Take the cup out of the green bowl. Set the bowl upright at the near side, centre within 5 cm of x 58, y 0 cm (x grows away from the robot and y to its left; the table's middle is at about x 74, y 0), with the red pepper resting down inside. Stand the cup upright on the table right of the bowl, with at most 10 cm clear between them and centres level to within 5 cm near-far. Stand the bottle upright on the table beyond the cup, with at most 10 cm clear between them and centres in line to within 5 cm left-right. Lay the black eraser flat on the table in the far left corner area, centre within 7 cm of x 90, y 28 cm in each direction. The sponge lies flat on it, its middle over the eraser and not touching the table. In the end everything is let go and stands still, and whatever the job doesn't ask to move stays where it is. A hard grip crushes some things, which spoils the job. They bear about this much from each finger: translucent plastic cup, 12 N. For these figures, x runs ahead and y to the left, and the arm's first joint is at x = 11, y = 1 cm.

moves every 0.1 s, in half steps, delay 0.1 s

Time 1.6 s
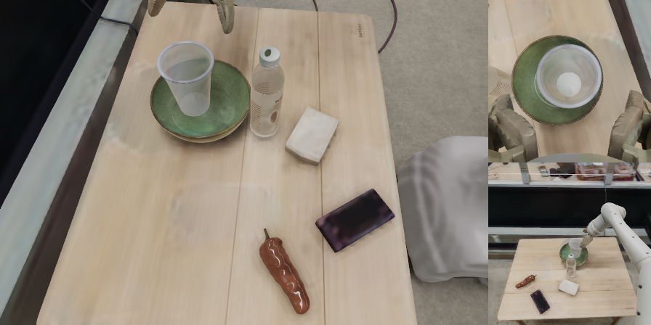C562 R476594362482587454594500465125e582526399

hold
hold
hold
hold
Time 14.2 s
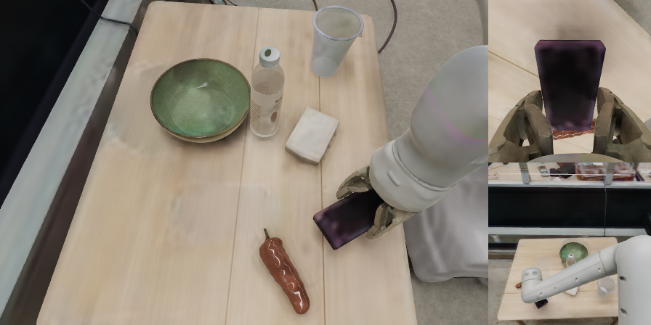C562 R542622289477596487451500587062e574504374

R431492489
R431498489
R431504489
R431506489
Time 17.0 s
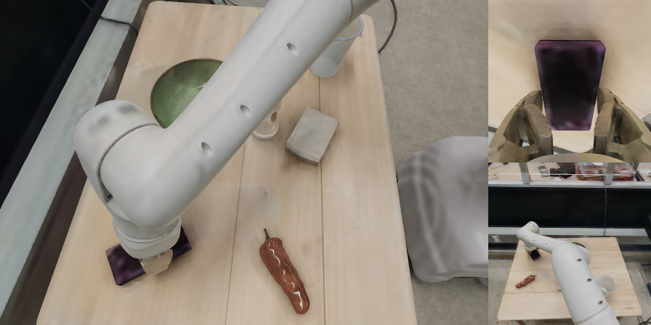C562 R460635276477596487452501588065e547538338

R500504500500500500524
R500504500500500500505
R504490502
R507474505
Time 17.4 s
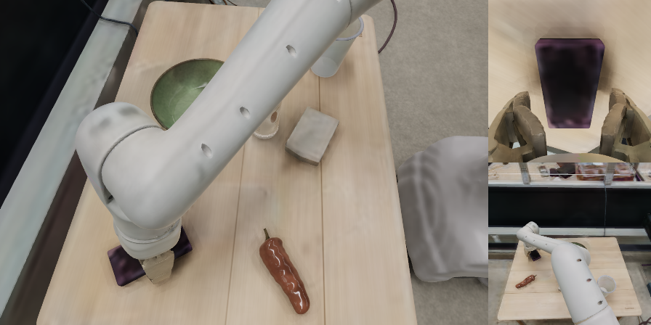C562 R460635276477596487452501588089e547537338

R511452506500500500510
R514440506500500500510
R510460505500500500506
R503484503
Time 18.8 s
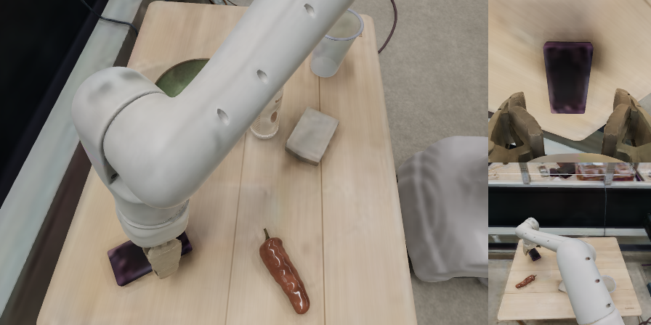C562 R465622279477596486451500587099e552527346

R536412559492498509500
R538406563494498511500
R537406566495498510500
R535412557494498511500
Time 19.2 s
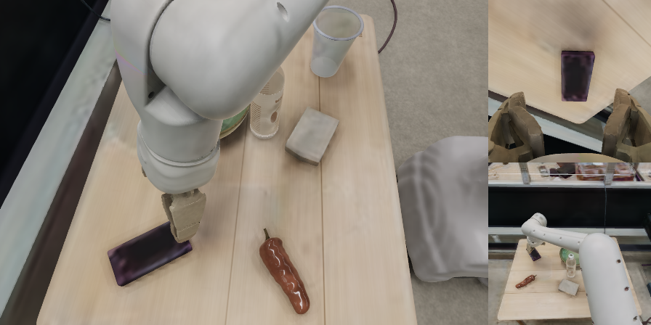C562 R473605290472594482449501586099e561514361

R534418553494498511500
R530432551495498510500
R526440547495496510500
R527452551494496508500
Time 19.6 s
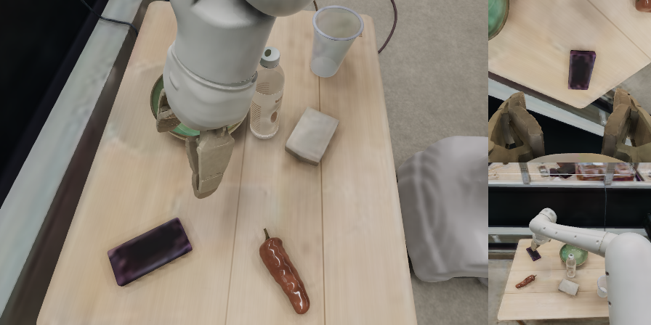C562 R481590300466591476446502584099e574504375

R528460555494498508500
R529470563495498510500
R529478565495498510500
R527488569495498510500
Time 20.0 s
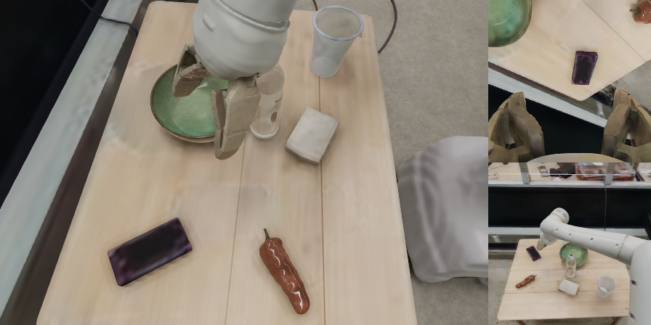C562 R486585309461588472444502583099e584499385

R527494569494498508500
R530498570494498508500
R532498571494498508500
R536498567494498508500
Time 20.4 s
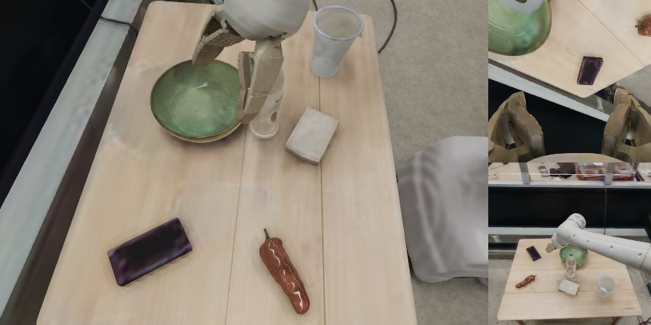C562 R492585322457584467442502581099e597498395

R539498564495498510500
R546500561495498510500
R549498558494498508500
R551498554494498508500
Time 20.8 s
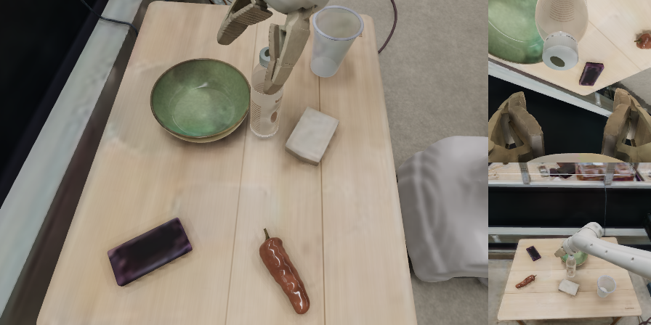C562 R501584333453580462440502580099e611497404

R551498551494498508500
R555502550495498507500
R554502548497500508500
R534504532497500505500
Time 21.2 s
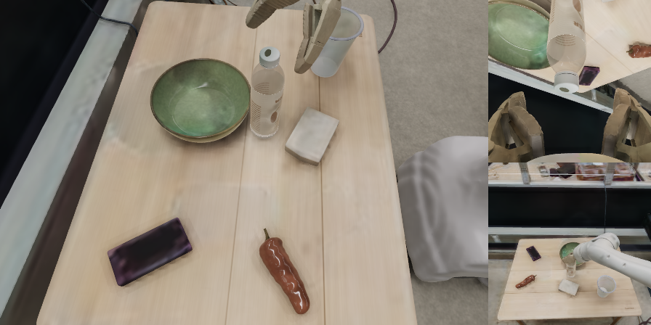C562 R513584342448575459438501578099e625496410

R528508528497500505500
R530510524497498505500
R532512530497498503500
R517506519
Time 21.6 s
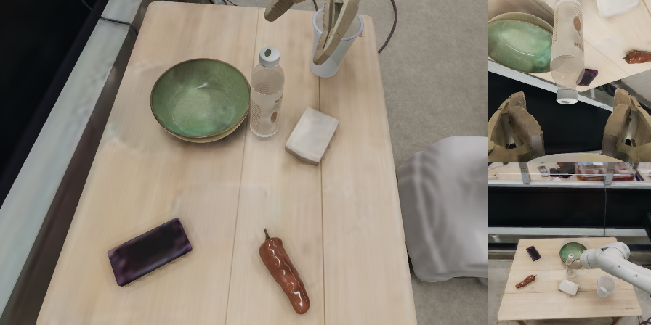C562 R518586346447573457437500577099e633497413

R512510516497500503500
R511514512
R512516513
R508512509
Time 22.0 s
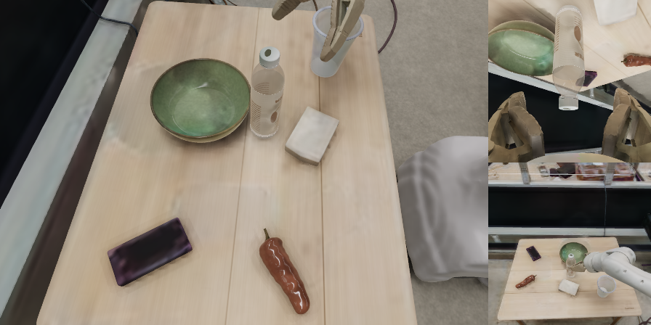C562 R520588349446572456437501577099e637499415

R508510509500500503500
R508512509
R508512512
R505510509499500501500
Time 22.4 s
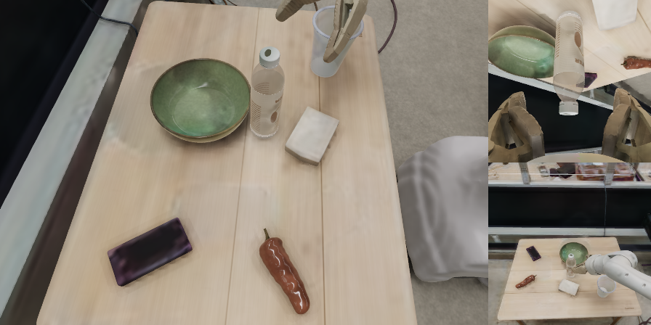C562 R522590350446571455437500577099e638500416

R503506506
R503504503
hold
hold
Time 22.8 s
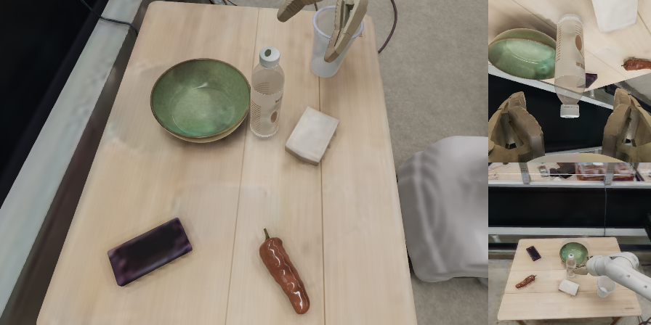C562 R522590351445571455437500577099e637502417

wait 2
R484520488
R469540474
R462552464
R459552464
R458550465
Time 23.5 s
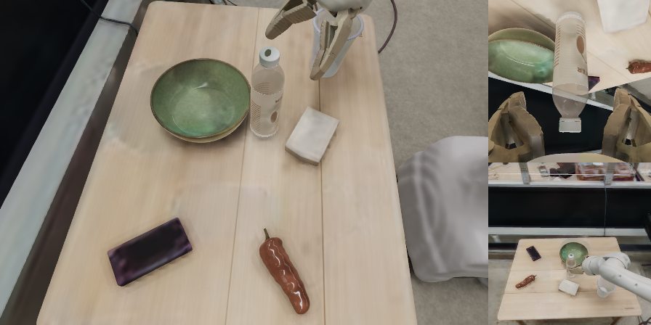C562 R515600345445570455437500578099e627506416

R461548465
R477532478
R481526482
R477526486
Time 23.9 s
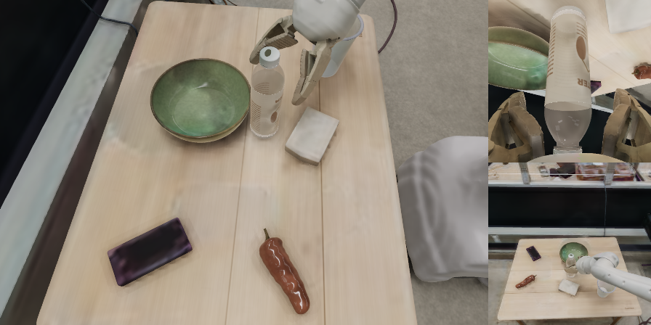C562 R510606341445570455437500577099e618510416

R485518486
R495508494500498500460
R496502501500500500460
R497502503500500500460
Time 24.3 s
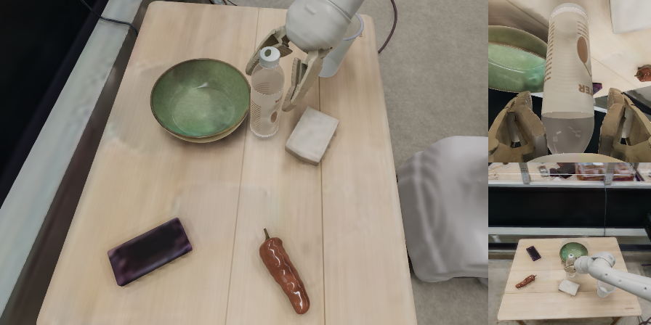C562 R509608339445570455436500577066e616512415

R497500503500500500460
R497500503500502500460
R499500501500500500460
R500500500500500500460
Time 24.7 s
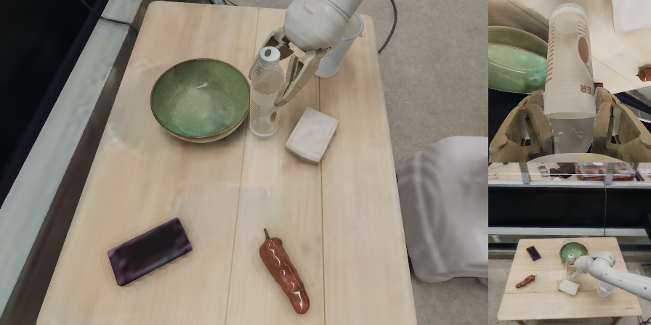C562 R508608340445570455436500577057e616512415

hold
R500488500
R500478500
R500460500
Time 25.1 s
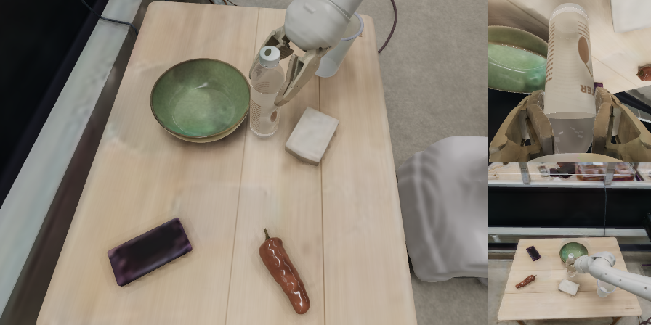C562 R508607340446571455437501577057e616510415

R497448500
R496462501
R497484503
R501496501
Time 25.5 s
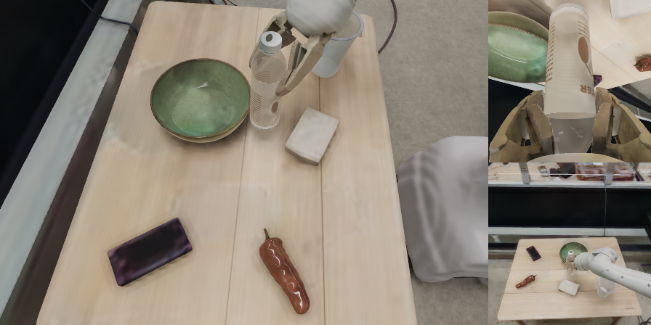C562 R508601340445570455437500577057e618507414

R500496500
R500496500
R500496500
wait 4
R510500523500504500490
R522500545500510500490
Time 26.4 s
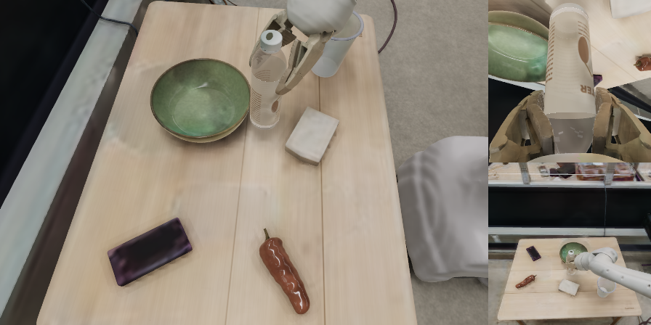C562 R509600341445570455437500578057e620507415

R528502561500516500490
R529502565500518500490
R526502568501520499490
R525502569501522499490
